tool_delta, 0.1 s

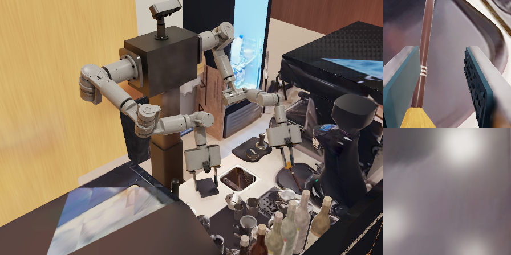R 67 1232 1329, 12 91 -40, -95 -1 -32, 87. L 463 1206 1457, 14 74 -65, -98 0 -22, 30. Base. Camera 1282, 0 56 83, 100 0 0

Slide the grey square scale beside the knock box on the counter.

R497499497501500499459 L500500500500500500501
